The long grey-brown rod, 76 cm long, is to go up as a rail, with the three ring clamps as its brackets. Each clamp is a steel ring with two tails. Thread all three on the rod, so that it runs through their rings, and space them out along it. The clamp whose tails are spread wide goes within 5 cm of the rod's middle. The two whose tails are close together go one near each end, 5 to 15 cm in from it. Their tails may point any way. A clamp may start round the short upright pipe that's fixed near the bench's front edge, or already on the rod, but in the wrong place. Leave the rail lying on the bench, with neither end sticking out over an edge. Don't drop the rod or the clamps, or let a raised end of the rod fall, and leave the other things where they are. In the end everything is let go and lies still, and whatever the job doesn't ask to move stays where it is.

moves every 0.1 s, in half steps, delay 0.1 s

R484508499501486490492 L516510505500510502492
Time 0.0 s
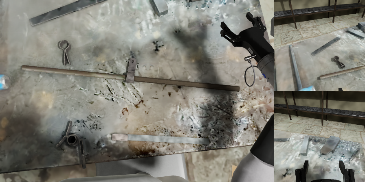C576 R562665341464529589593504536071e563689219 L380663295525558577595498470071e393665181

R466518495504472480492 L533518511498518502492
R452532494503460468484 L543526514496522502487
R444538493503454462488 L543526516498524504491e471462489
R442540493503450460487 L551532518498528504489e462452493
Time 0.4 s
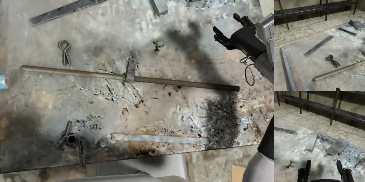C576 R554668340451533581582488555057e572686219 L387666298534559573591500459059e391663181

R442540493503450462493 L555544517493532507493
R442536495505450460495 L561544519494534505493
R440536495505450460500e587442543 L562538521496534504500
R440534495505450460500e586432553 L560538521498534504500e455450532
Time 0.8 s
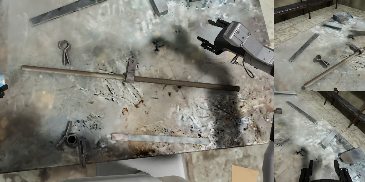C576 R541676338435546561552467579047e586679225 L398674301547562563580502439048e384655183

R446538493506450458500 L560538521497534506500e453440538
R444534493505450460500 L557544519493534507500
R444530497507450460500e533438583 L561540519496534506500
R442526499507450462500e523436588 L556536523497532508500
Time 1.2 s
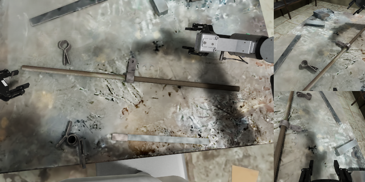C576 R529684336432562539509455589047e597669238 L411681306559564549562502422047e375646192

R448528500507450460500 L558536523495534508500e467444578
R444526499507450460500 L556534523497534508500e485484583
R436522501507450464500 L554534525497534508500
R432522498507448464500e472438596 L564528530500534504500
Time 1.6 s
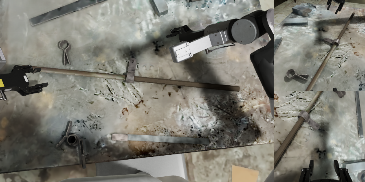C576 R518691334442579519465455582047e596659256 L422689309565569532542502409047e371640206

R438524501507450462500 L567524534500534502500
R444524503509450461500 L566526532500534502500e527530589
R440524501509448461500 L566526530500532502500e527516589
R440524499509448461500 L560530527498532504500
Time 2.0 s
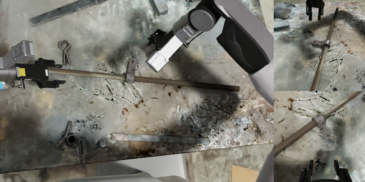C576 R506698333461592504428466561047e587646273 L435696313569571514519502402047e377650223

R440524501507448460500 L564530528498534504500
R440524503507448460500 L554526525500528504500
R440524503509450461500 L539520519500522504500
R452518502509460469500 L531516515498518504500e515470555
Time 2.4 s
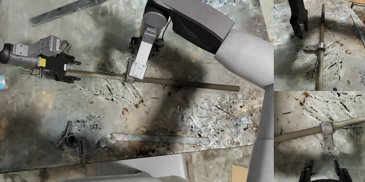C576 R495704332486599498405487529047e570632288 L446702317568573499497501400047e382649239

R462514501506470476500 L529518513498518504500
R482506502503484488500 L515510511500510502500
R492500501500494496500e482484504 L506502504
R502500502e496488502
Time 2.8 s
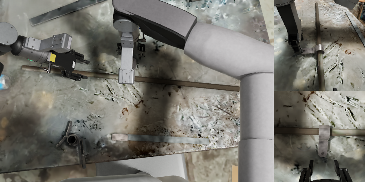C576 R488707332500600500401500511047e556626292 L451705319567574492488500401047e385646247

hold
hold
hold
hold
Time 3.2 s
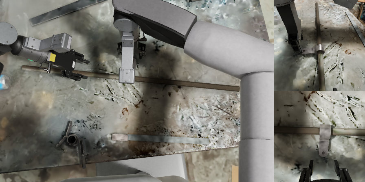C576 R489707332500600500401500511047e555625292 L451705319567574492488500401047e385646247

R497514488 L518516500
R496530474500502500500 L536532497
R499546470 L545548492
R502552478e494492501 L541554491e513504515
R503548488e488482503 L527552494e509498515
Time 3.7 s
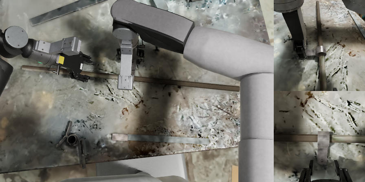C576 R487713328499600500401499512047e555626292 L457711319567574493489500401047e387648248

R508536499 L510548497
R506520503502502498460 L502526500500500502460
R504510500500502498460 L502512498500500502460
R502504498500500500466 L500502500500500500466
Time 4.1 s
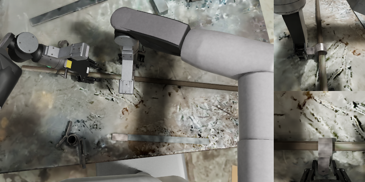C576 R488718328500600500401500512030e554625292 L459718319566574492488500401027e388649250

R500502498500500500476 L500500502500500500482
R500502498500500500476 L502500502500500500481
R500502498500500500476 L502500500500500500481
L500500500
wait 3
R500496498500500504490 L500486500502500504490
R500490498499500506490 L500470500501500508490
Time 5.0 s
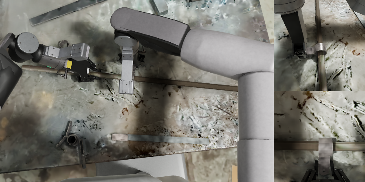C576 R488718328500600501401500512025e554625292 L459718319566575492488500401020e388648250

R500480498499500508490 L500458502501500510490
R500472502501500510490e522462500 L502452504503500508490
R526482502501500508490e536460497 L503466506504502504490e487464507
R558492503 L502482504e491468509
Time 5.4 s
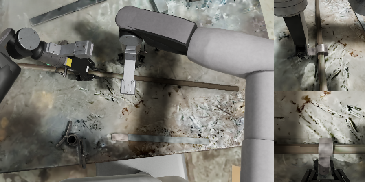C576 R488716326493600500401493512025e559622291 L459713318561579492489499401020e387645250

R585502497 L500490504
R595502492 L500490504
R603504491 L500490502
R601502491 L502490502
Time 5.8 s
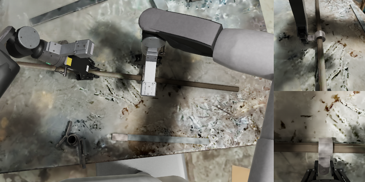C576 R503716325493600500401493511025e571618289 L459712318560580492488499401020e386642251

R599504490 L502492502e494478505
R599504490 L504494502e495476508
R601504491 L498496502
R601502491
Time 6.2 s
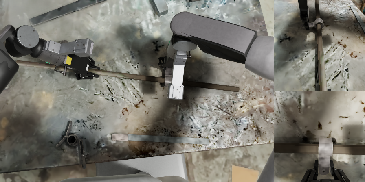C576 R523718323493600500401493511025e586617282 L459711319561579492488500401020e385639252

R601502491
R599500490
R593500492 Le497480506
R587498491 Le497478506
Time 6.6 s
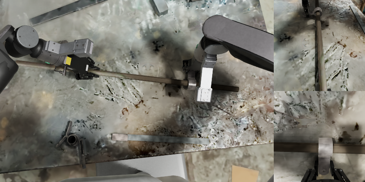C576 R542718321493600500401493511025e598616273 L459711318561579492488499401020e385639252

R569498494e540510457
R550498496e529512466
R524500498500502496490 L500514500500498496490
R510502499501502492490 L500528500499498492490
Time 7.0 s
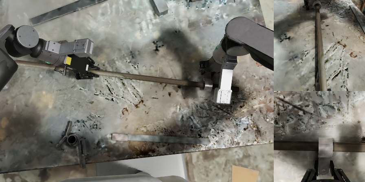C576 R554718319494600500401494512025e605618266 L459711319561579493488500401020e385637252

R500500500501500492490 L498536498497498492490
R498500500499498494490 L500536500499500492490e509506509
R498500500499498494490 L500530500499500494490e507502509
L500526500
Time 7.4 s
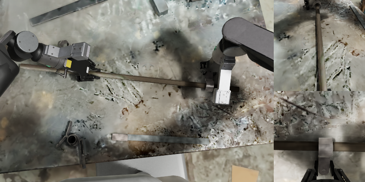C576 R555719319499600500401499512025e604618267 L459717319565575492488500401020e386639253

L500514502
L500508500
L500506498
L500506498
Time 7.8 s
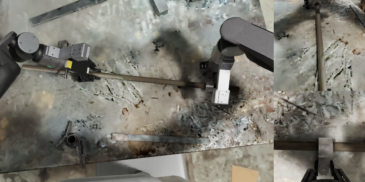C576 R555719319500600500401500512025e603617267 L459718319566575492487500401020e387640253

L500506498
L500506498
L498506498
L498506498
L498506498
R498500500500500500515 L498506498500500500521
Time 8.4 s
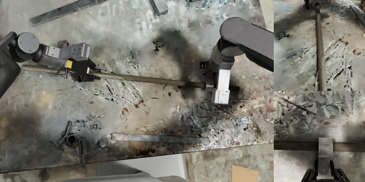C576 R555719319500600500401500512025e603617267 L459718319566575492488500401020e387640253

R498500500500500500515 L498506498500500500521
R500500500500500500513 L498506498498500500518
L498504498
hold
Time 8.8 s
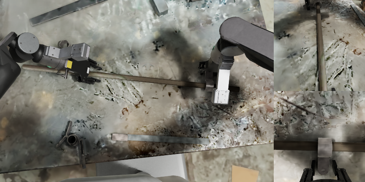C576 R555719319500600500401500512038e603617267 L459719319566575492488500401039e387640254

hold
hold
R500484500 L498490500
R500466500 L494478499
R476448500496516506505 L488466495
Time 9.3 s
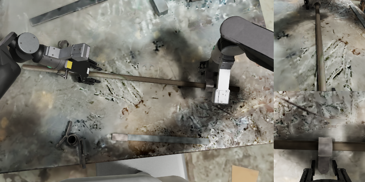C576 R555717319501600500401501512038e603617267 L459718318566575491488499401040e387639253

R454440498491530513505 L485462489
R434450500489540517506 L478462474502504500509
R426466502486546519500 L475462466502506498509
R422476499484548521500 L470472449502508498510
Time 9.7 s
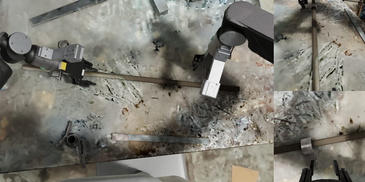C576 R544707318490599493407493536044e603614268 L456712314566574490486499401045e382636249

R424478498484548521500e487490513 L467482435500510498505
R424484496484548521500e489494511 L464488427500510500500
R426486496484548519500 L462492425500510500500e468474447
R424492494484548521500 L464492423498510498500
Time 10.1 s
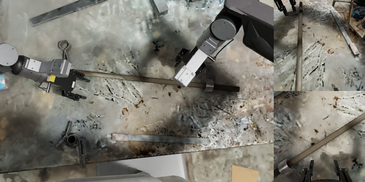C576 R528702318471595489428486567045e600613270 L449709301566574486479500402052e376632240

R421496489482548521500 L464490425498510498500
R423502489482548521500 L464488427500510498500
R421504489482546521500 L464490425500510500500
R421510485482546521500 L464492425500510500500
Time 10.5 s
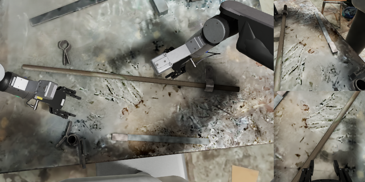C576 R513701318453588493459486590045e600617271 L442707286566573481472500404052e371628229

R421514485482546523500 L466492423500510498500
R421518483482546523500e500552498 L468492429498508498500
R423520485482548521500e496558498 L471494435498508500500
R435518482485536517500 L476494450500506500500
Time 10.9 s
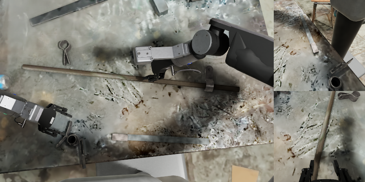C576 R497703318439579503496493600045e599623271 L436705272565572476465500406052e368625218

R451516482487524513500 L481494458500506500500
R473508488493512507500 L490498477
R491504489 L497500492
R497502494
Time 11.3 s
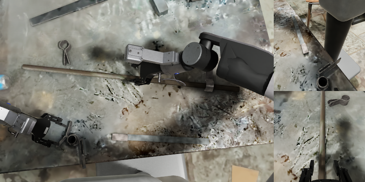C576 R489705316434574508512499599045e599629271 L433704265564572474462500408052e368623213

hold
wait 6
R482516502 L519512492493504487500
R465534507 L537526485488510475500
R461548505 L538542481488510475500
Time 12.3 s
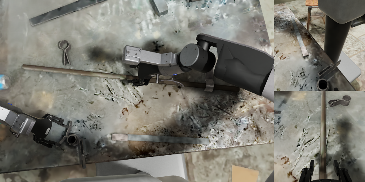C576 R486707316433574508512499599045e597631272 L436705264568567471460501408052e368624215

R468556503498502500500 L531548485490508481500
R480554502 L521548490493502491500
R490550501 L512544495
R500530502500500498460 L504524498498500500460
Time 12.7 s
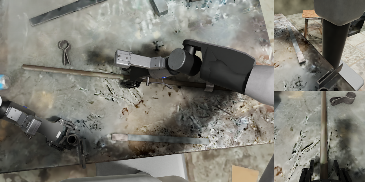C576 R480716316433574508512500599045e591636276 L441714262573558464456500410052e370630223

R504514500500500498460 L502508500500500500460
R502502502500500500467e502508496 L500502502500500500460
R502502500500500500482 L500502502500500500465
R502502500500500500482 L500502502500500500465
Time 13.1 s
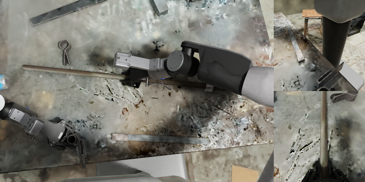C576 R480718316433574508512500599020e590637276 L442716261573558464456500410036e370631224

R504502500500500500482 L500502502500500500465
R504502500
hold
hold
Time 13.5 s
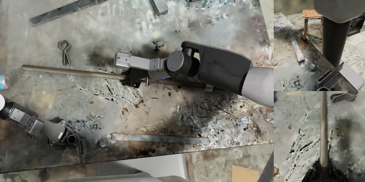C576 R480718316433574508512500599020e590638276 L442716261573557464456500410036e370631224

hold
L498490502
L498478502
L500468504
L502466504502500498490
L502466504
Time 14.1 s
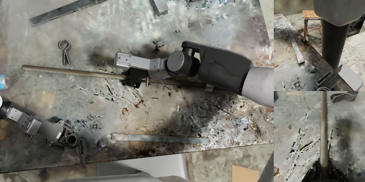C576 R480718316433574508512500599020e590638276 L441712261573557463456499410036e370630223

L500468504502500496490
L500468504
L500468504504500498490
L502478504
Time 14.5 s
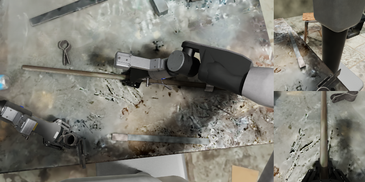C576 R480718316433574508512500599020e590638276 L441706261574556464456501410036e369628221

L502490504
L500496502
L500496504
L500496504
hold
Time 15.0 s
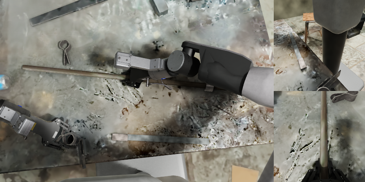C576 R480718316433574508512500599020e590638276 L441705261574556465456502410036e369627219

hold
hold
R500490500500500502490 L495494516492484499490
R502478500499500506490 L487488529486468499490
R500466500501500510490 L474488544480454500490
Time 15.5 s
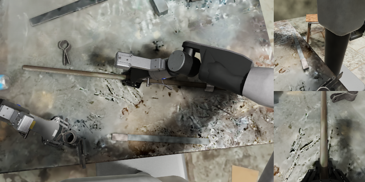C576 R481718316433574508512500599020e591638275 L441703263577555468462499407036e368626218

R492456501503500514490 L470486552476446500490
R484446501505500516490 L467484555474442498490
R482442502505498516490 L465484553474442496490
R484442505505498514490 L463486553472444494490
